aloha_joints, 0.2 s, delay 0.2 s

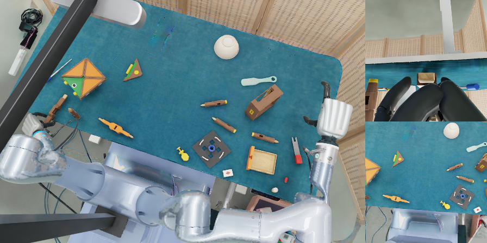R joints 18 -43 11 -84 -80 75 24, 450 -465 391, 56 57 -60, 73 0 68, 106, tips -30 63 143, -38 155 146, -39 76 93, -50 75 74, -64 75 60. L joints 12 -101 -20 -93 35 91 10, 179 482 15, 76 -12 -64, 16 99 0, 39, tips 13 91 125, 34 120 150, 30 72 85, 43 79 70, 57 75 56. Camera 7 -193 1224, 28 10 -95, 34 -94 0
[0.204, -1.761, -0.343, -1.624, 0.614, 1.583, 0.182, 0.37, 0.013, 0.091, 0.125, 0.034, 0.120, 0.150, 0.030, 0.072, 0.085, 0.043, 0.079, 0.070, 0.057, 0.075, 0.056, 0.313, -0.752, 0.199, -1.462, -1.389, 1.307, 0.410, 1.00, -0.030, 0.063, 0.143, -0.038, 0.155, 0.146, -0.039, 0.076, 0.093, -0.050, 0.075, 0.074, -0.064, 0.075, 0.060]

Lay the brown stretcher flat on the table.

[0.202, -1.765, -0.344, -1.620, 0.613, 1.582, 0.181, 0.34, 0.013, 0.091, 0.125, 0.034, 0.121, 0.150, 0.030, 0.072, 0.085, 0.043, 0.079, 0.070, 0.057, 0.075, 0.056, 0.313, -0.752, 0.199, -1.462, -1.389, 1.307, 0.410, 1.00, -0.030, 0.063, 0.143, -0.038, 0.155, 0.146, -0.039, 0.076, 0.093, -0.050, 0.075, 0.074, -0.064, 0.075, 0.060]
